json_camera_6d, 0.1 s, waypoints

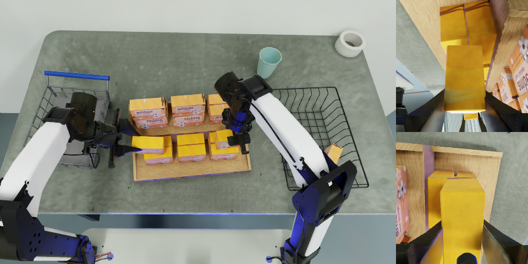R 100 13 797, -4 43 90, 17 89 -42, 33. L -170 34 780, 70 25 67, -1 -93 35, 33. Camera 883, 3 -43 -90
{"right": {"position": [0.100, 0.013, 0.797], "rotation": [0.984, -0.137, 0.110, 0.171, 0.892, -0.418], "gripper": 0.033}, "left": {"position": [-0.170, 0.034, 0.780], "rotation": [-0.719, 0.252, 0.648, -0.008, -0.935, 0.355], "gripper": 0.033}}

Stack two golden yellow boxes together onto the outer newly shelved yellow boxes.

{"right": {"position": [0.095, 0.016, 0.798], "rotation": [0.992, -0.104, 0.077, 0.127, 0.893, -0.432], "gripper": 0.019}, "left": {"position": [-0.161, 0.036, 0.784], "rotation": [-0.709, 0.337, 0.620, -0.077, -0.910, 0.407], "gripper": 0.019}}
